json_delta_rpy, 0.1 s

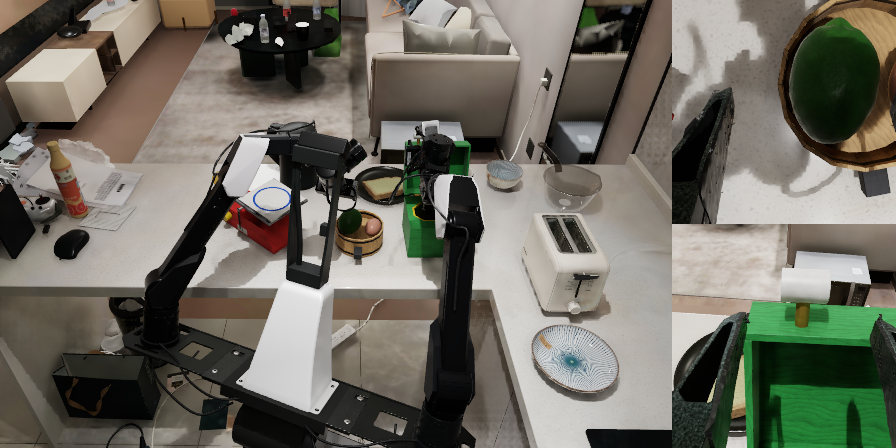R 595 -95 271, 91 40 -8, 40 -92 0, 54. L 438 73 159, 56 7 -82, 12 -99 0, 67. Camera -623 -373 1003, 71 31 -63, 39 -92 -1

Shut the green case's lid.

{"right": {"position": {"x": -0.3, "y": 0.7, "z": 1.2}, "grip": 0.55}, "left": {"position": {"x": -1.1, "y": 4.5, "z": 5.7}, "rotation": {"roll": 0.1, "pitch": 0.1, "yaw": 0.0}}}
